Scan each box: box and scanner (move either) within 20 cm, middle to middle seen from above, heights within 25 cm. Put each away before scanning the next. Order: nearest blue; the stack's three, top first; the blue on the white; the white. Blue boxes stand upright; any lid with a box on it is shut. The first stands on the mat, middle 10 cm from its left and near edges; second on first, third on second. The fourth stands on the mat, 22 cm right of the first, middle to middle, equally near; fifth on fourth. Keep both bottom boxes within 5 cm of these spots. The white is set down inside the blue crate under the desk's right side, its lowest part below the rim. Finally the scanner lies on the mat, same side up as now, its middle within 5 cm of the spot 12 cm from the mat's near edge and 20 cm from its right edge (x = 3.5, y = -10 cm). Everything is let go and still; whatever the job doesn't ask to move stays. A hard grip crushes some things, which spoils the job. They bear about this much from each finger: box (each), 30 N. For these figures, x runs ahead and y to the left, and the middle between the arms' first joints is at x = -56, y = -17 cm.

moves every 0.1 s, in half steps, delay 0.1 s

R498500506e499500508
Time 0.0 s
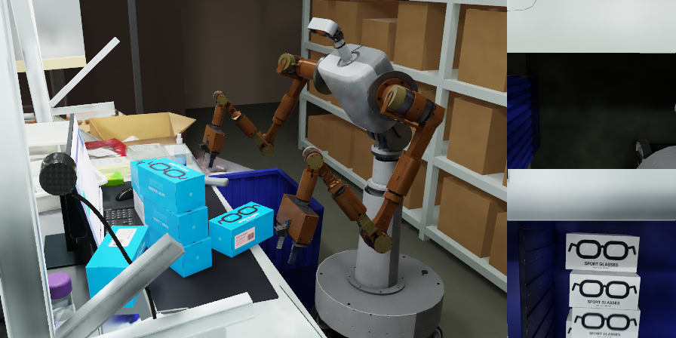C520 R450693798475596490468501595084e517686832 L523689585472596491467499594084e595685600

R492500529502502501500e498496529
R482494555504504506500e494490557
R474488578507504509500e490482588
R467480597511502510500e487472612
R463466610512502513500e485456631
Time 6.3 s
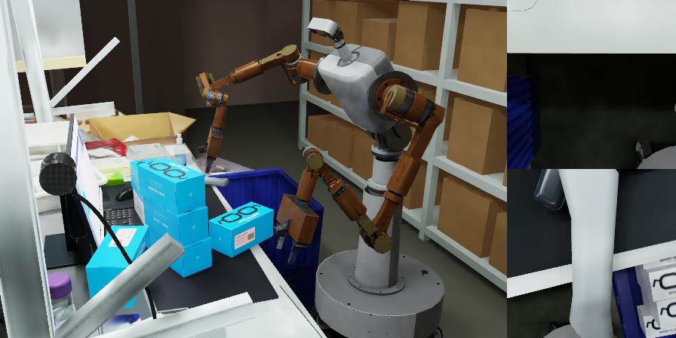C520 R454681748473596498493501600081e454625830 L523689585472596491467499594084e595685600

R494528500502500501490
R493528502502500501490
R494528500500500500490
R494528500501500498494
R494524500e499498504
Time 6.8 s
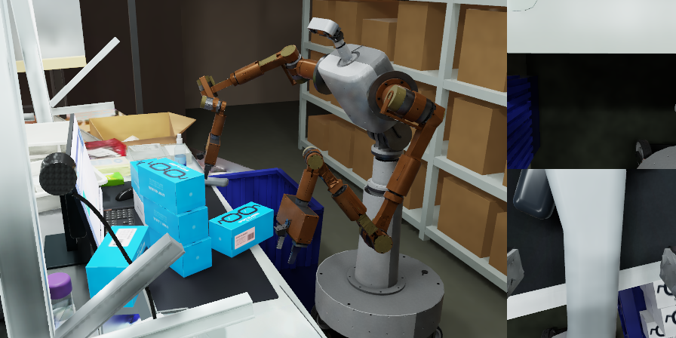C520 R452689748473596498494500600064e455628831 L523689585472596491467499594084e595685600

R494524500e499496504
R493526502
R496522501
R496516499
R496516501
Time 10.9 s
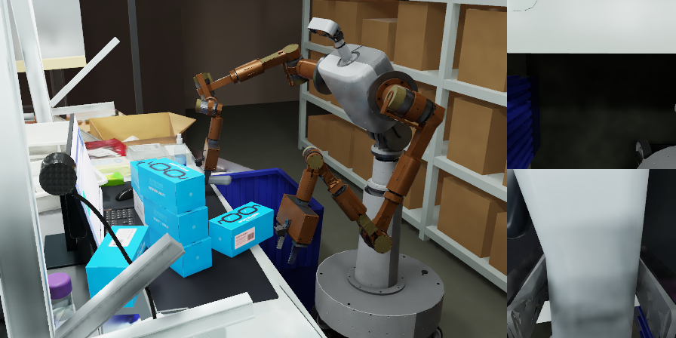C520 R455687720480598496486501599034e454620805 L523689585472596491467499594084e595685600

R554492332499482502500e544456342
R554484345501484504500e555450354
R549480364499486508500e559450370
R542478388499486508500e557454395
R532480418499490508500e547462423
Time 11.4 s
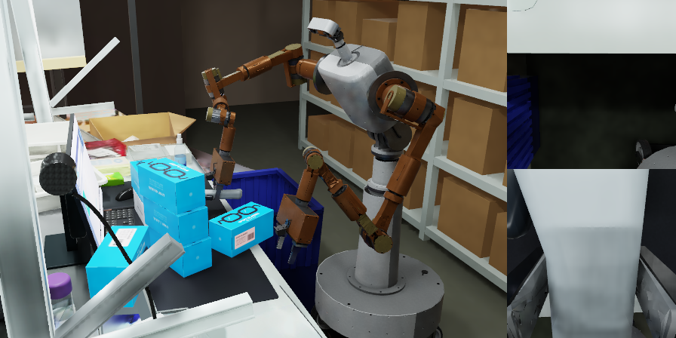C520 R468684680478597493472501596034e466609769 L523689585472596491467499594084e595685600

R519488454500494506500e531476456
R507494481e512490483
R501498496
hold
hold
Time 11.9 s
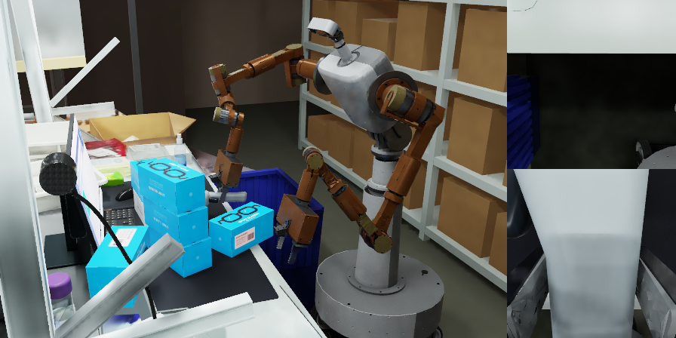C520 R472682671475596491468500595034e472605759 L523689585472596491467499594084e595685600

hold
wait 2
R500512500 L500496500
R500524500 L500492500
R500528500 L500490500
R497528501 L500488500
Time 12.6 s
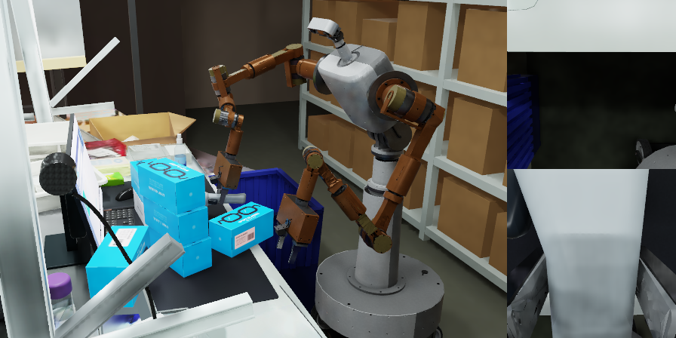C520 R471684671475596492469500595034e472606759 L523689585473596491467499594084e594685600

R500530500 L500488500
R500530500 L498488499
R502528501 L498488499
R500528500 L500488500
R500518500 L500494500
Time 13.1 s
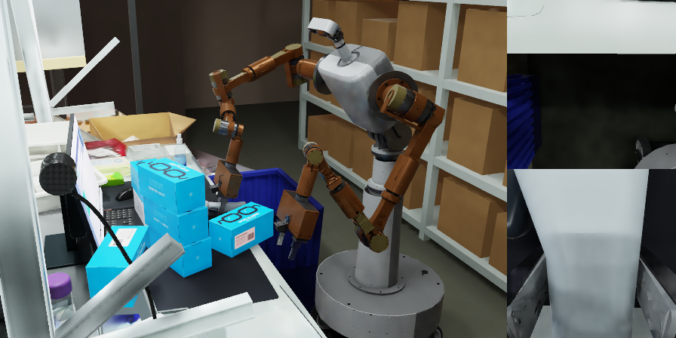C520 R471693672474596492468499595034e473610759 L523686585473596491467499594084e591684600

R500514500 L500488500e484498509
R500516500 L500480500e475496510
R500514500 L497478501
R500510500 L498480499
R500504500500500500523 L500488500
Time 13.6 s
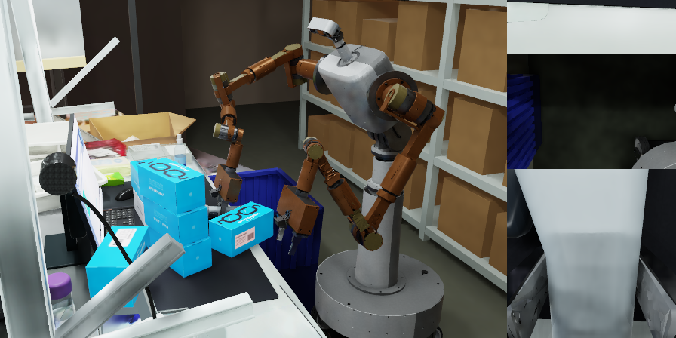C520 R471696672475596492469500595034e474612759 L523682585473596491467499594084e587683600

R500500500500500500523 L499496502
R500500500500500500508
hold
hold
hold
R504490501 L500488500500500500476
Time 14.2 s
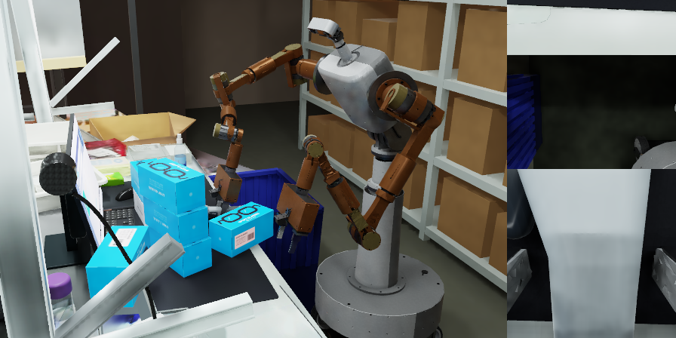C520 R471696671474596492469500595057e474612759 L523681585473596491467499594084e585682600

R508478503 L500476500500500500476
R506472500 L498470499500500500492
R506472500 L498470499
R504482501 L498480499
R504482501 L498482499500500500479
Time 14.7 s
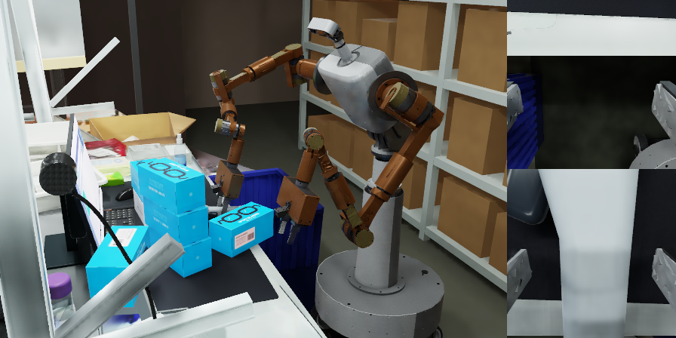C520 R472691672474596492468499595057e473610759 L523675585473596491467499594061e580680599

R506476502 L500478500500500500479
R506472502 L500474500499500502493
R506472502 L500474500
R502482501 L497484501
R502492501500500500495 L496498499
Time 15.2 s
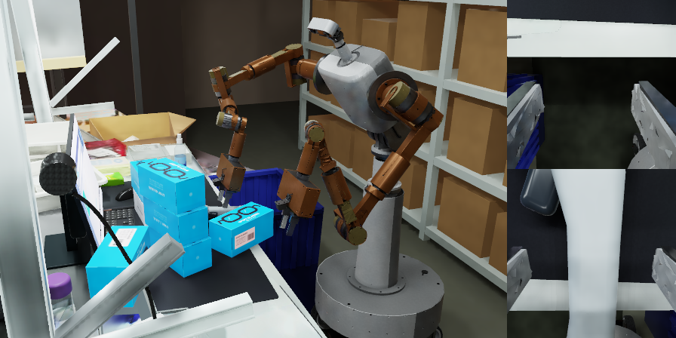C520 R473686672474596492468500595057e472607759 L523669585472596491467499594041e575677598

R501498503500500500495 L499506497
R501500503500502500490 L498506499
R501500503500502500490 L498506499
R503500503500500500490 L498506499
R503500503500500500490 L498506499
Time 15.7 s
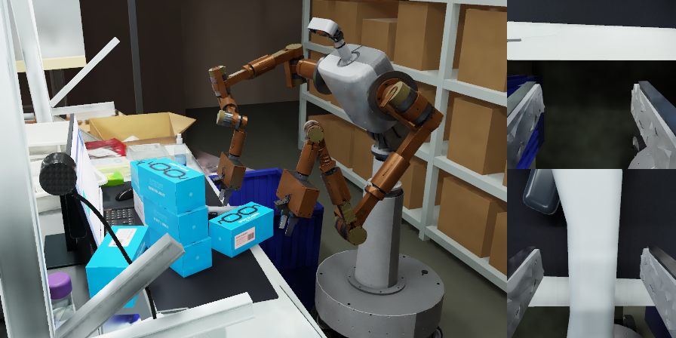C520 R474685672474596492468500595043e472606759 L522670585472596491467499594040e575677598

R501500503500500500490 L498504499
R500498500500500500490
R500496500500500500490 L500500500
R500496500500500500490 L500498500
R500496500500500500490
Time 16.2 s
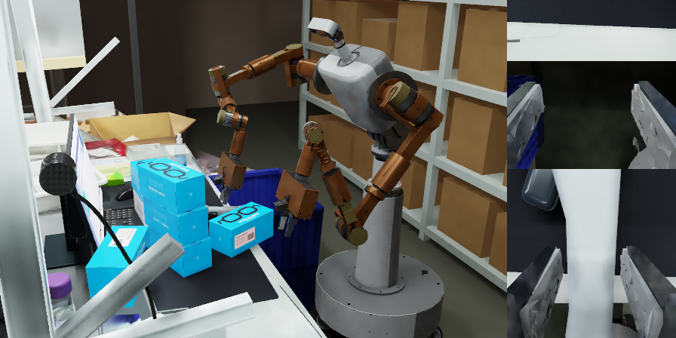C520 R474684673474596492468500595024e472606760 L522670585472596491467499594040e575678598

R500494500500500500490 L500498500
R500494500500502500491 L500498500
R500496500500502500492 L500496500
R500496500500500500494
R500494500498500499495
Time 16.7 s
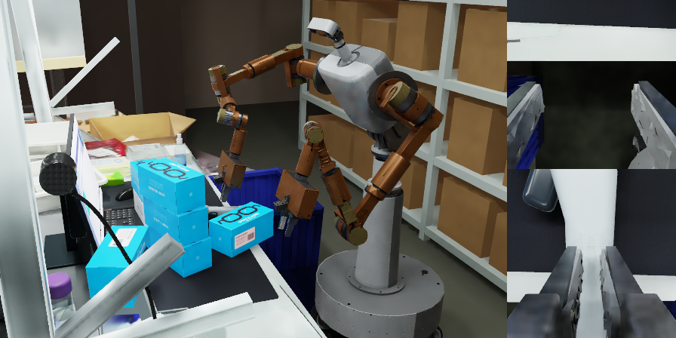C520 R474683673474596492468499595005e472605760 L522670585472596491467499594040e575677598

hold
hold
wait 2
Le498498499
L498500499501504498500e496498499
L494500500501510498500e496498499
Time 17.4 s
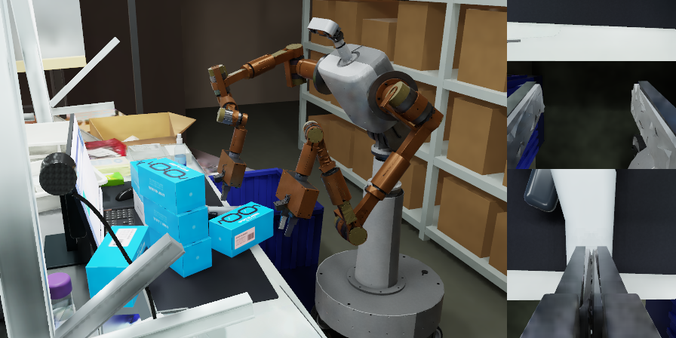C520 R474683673474596492468500595000e471605760 L522670585472596491467499595040e575677598

L490502499500514500500e496498499
L487502500498518499500e496498499
L487504502499522497500e495496496
L485504501499526497500e495496496
L481504500498530499500e494496498
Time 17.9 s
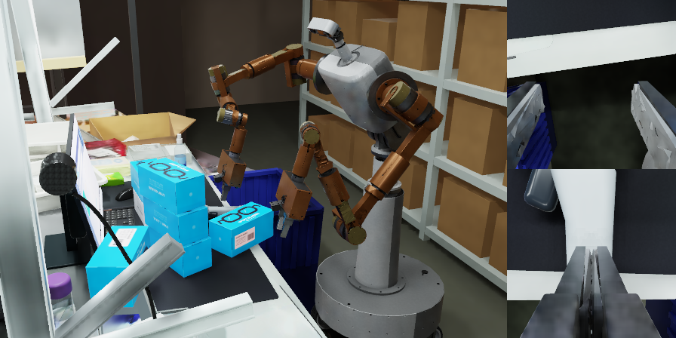C520 R474683673474596492469500595000e471605760 L519671585473596495483501599040e574677598

L478504501498534499500e492496497
L478504503500536500500e493494495
L475506504500540500500e493494495
L474506501499542502500e491494495
L473504503499544504500e491494495
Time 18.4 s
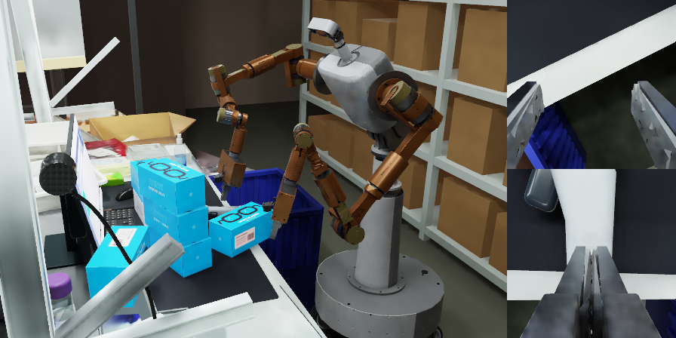C520 R474683673474596492468500595000e471605760 L514672585473596503518502598040e572675597

L473504503501544504500e491494495
L471504504501546504500e489492494
L470504506500548506500e489492494
L470504506501550509500e489492494
L470504506502550511500e489492494
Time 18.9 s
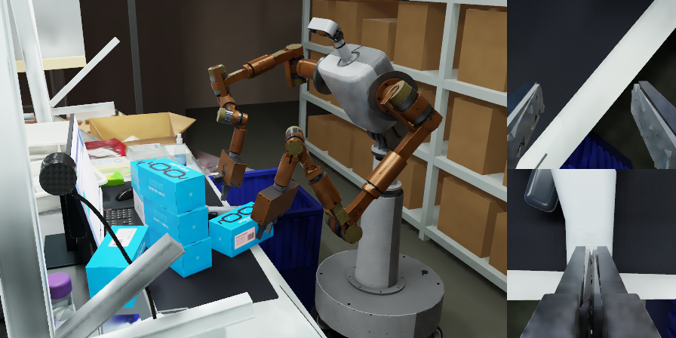C520 R474683673474596492468500595000e471605760 L506673587472595515558505581040e570674595

L470502506502550513500e489492494
L469500508502550513500e490490492
L469500508503550516500e488490492
L469498508502550518500e489492494
L469496508501548520500e489492494
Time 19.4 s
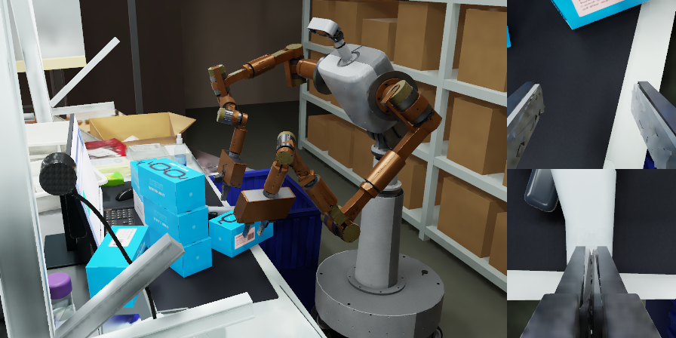C520 R474683673474596492468500595000e471605760 L499674589470591530588514546040e568672594

L469494510503546522500e489492494
L471494509504544525500e491492495
L471492509504544525500e491492495
L471492509503542527500e489490494
L473490510503540527500e491492495
